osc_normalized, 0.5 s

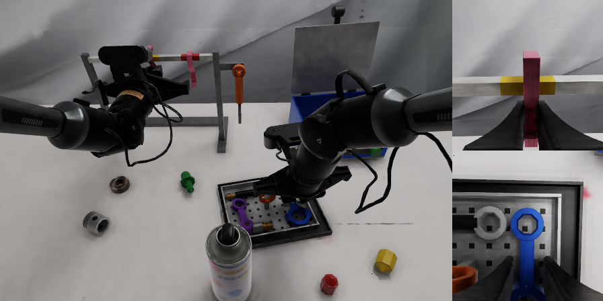R 370 -113 28, 26 5 -96, 18 -98 0, 24. L 572 153 191, 100 -5 -8, -5 -100 0, 10. Camera 16 -12 480, 73 4 -68, 1 -100 -5

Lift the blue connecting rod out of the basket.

[-0.002, 0.002, 0.003, 0.002, -0.002, 0.010, 0.96, -0.002, -0.010, -0.067, 0.000, 0.000, 0.000, 1.00]
